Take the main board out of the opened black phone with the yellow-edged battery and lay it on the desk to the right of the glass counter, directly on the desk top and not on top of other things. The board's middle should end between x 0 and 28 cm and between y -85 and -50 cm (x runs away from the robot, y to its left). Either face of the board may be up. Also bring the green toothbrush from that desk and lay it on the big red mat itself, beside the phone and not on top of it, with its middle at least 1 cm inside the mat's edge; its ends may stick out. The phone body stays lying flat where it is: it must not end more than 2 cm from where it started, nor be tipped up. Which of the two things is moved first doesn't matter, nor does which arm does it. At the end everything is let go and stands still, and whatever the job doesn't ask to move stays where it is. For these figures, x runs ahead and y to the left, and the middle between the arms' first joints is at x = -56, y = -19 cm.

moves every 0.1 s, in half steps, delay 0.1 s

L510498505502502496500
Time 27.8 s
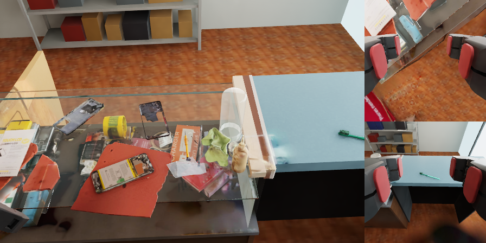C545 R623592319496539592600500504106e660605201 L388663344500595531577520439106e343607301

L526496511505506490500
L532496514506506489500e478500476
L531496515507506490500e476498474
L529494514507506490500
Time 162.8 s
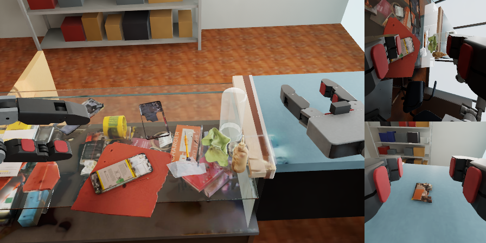C545 R588653433482520596598499518106e647577309 L432631371575551542555416504106e355638304

R515482486494488500500
R518480487494488500500
R516480485493488498500
R516482485494486497500
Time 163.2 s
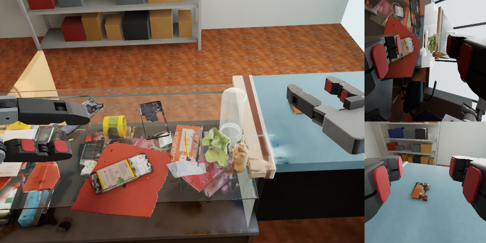C545 R591649430474525593596500527106e657572296 L432631371575551542555416504106e355638304

R518484484496486498500
R519486482496486498500
R515490486494488497500
R516494485494488497500
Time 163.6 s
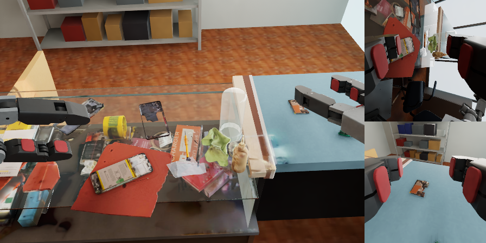C545 R595647426465529589593501537106e665573283 L432631371575551542555416504106e355638304

R513494482496486498500
R515496489499492496500
R517498489497490494500
R513496491496490498500
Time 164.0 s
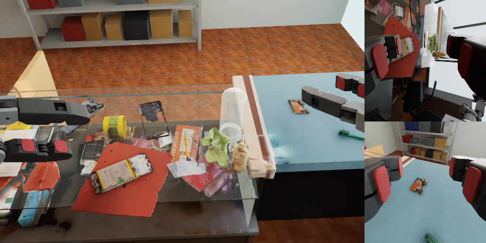C545 R598645424458532585590501543106e668573277 L432631371575551542555416504106e355638304

R513494485497486494500
R515496481496484496500
R516498479495484494500
R511498485497488497500
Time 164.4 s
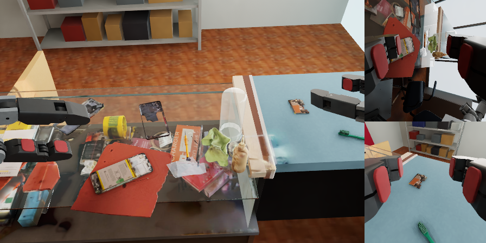C545 R602644421452535580586501552106e664566277 L432631371575551542555416504106e355638304

R509498486497488497500
R515502481494486497500
R516506477495482494500
R509504486497488497500
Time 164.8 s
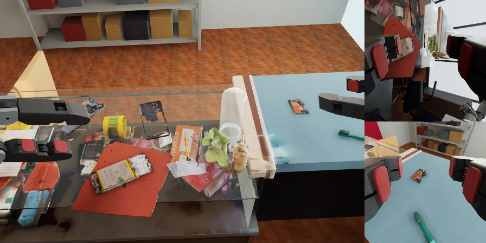C545 R605644418445539574580500560106e661564279 L432631371575551542555416504106e355638304

R509504486497490497500e481492526
R514506479496486496500e474494537
R512504481496482496500
R506506489496490498500
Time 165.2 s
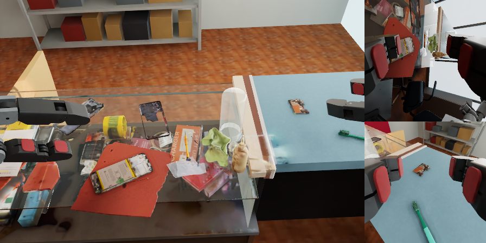C545 R608645414439542567574499567106e657563285 L432631371575551542555416504106e355638304

R505508487496490498500
R511506485496488496500
R509508483496488496500
R509508486497488497500e482512536
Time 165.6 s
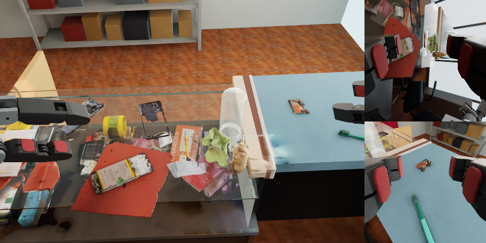C545 R610646411435546561568499573106e655565290 L432631371575551542555416504106e355638304

R505506490499492499500e483508529
R502504490499494499500
R505504490497492497500
R506504492497492497500
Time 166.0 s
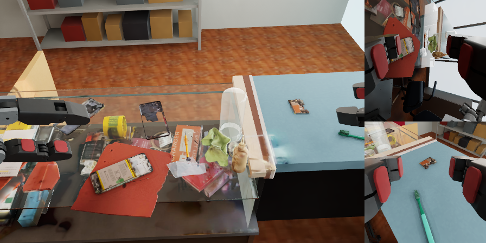C545 R612647409432547556563499578106e653567296 L432631371575551542555416504106e355638304

R505506490497492497500
R502506490499492499500
R503506492499494499500
R505504493499496499500
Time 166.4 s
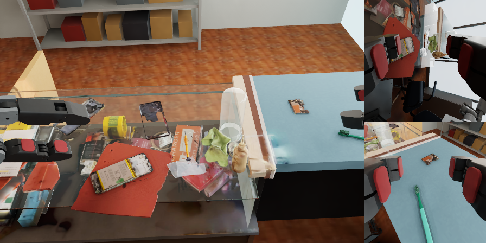C545 R613648408430550551559499581106e652571300 L432631371575551542555416504106e355638304

R503502494499496499500
R503504494497494500500e491518522
R502504493497494500500e489522524
R500506492499494499500
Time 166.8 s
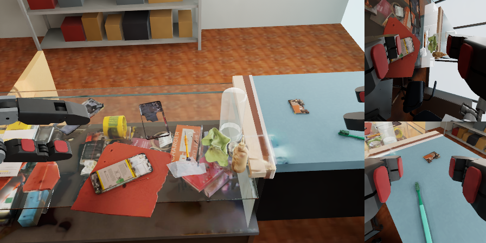C545 R614648407429551548556499583106e651574304 L432631371575551542555416504106e355638304

R502504493499494499500
R505504493497496497500
R500504494
R502502496500496500500
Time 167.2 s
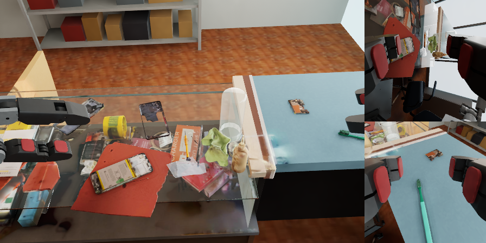C545 R615649405428552545553500585106e650578307 L432631371575551542555416504106e355638304

R504502496499494499500
R503506494
R499504496
hold
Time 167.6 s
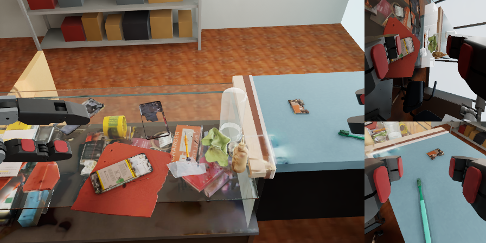C545 R615649405427553543551499586106e649581310 L432631371575551542555416504106e355638304

hold
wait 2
R496510498
R489522497500498503500
R489524497e503512503
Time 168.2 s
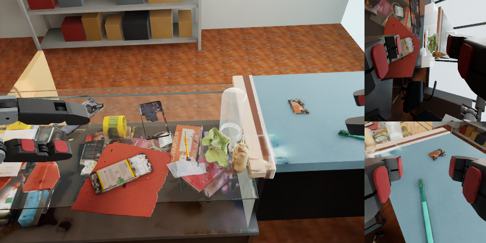C545 R613651404426553542550500587106e649581310 L432631371575551542555416504106e355638304

R494518497
R493516498
R490520498501498501500
R489524497
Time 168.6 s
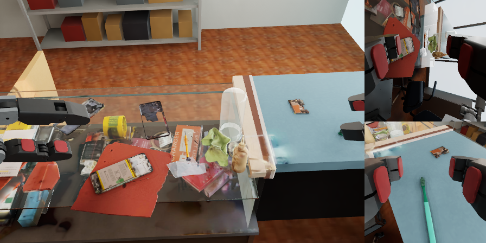C545 R611655403425552542549500587106e649582310 L432631371575551542555416504106e355638304

R493518498
R493516498501498501500
R492522497
R490526495
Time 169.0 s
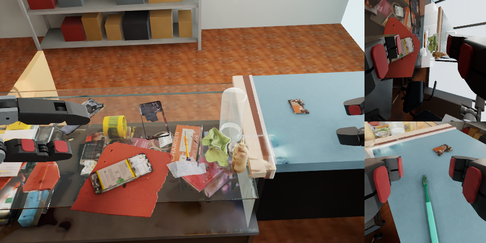C545 R609659403424551541548500588106e650584310 L432631371575551542555416504106e355638304

R493516498
R497510500501500501495
R500508500501500501495
R500508500499500501492
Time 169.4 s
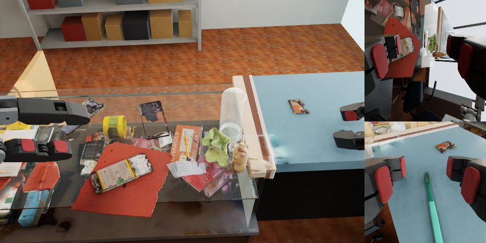C545 R608662402424550541548500588094e650584310 L432631371575551542555416504106e355638304

R500506500500500500492
R500504500500500500493
R501502501500500500492
R501500501500500500492
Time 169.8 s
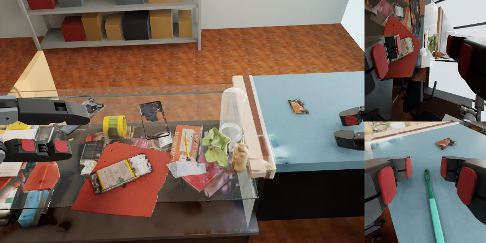C545 R609664402424550541548500588072e650585311 L432631371575551542555416504106e355638304

R500502500500500500492
R500502500500500500493
R500502500500500500492
R500504500500500500492
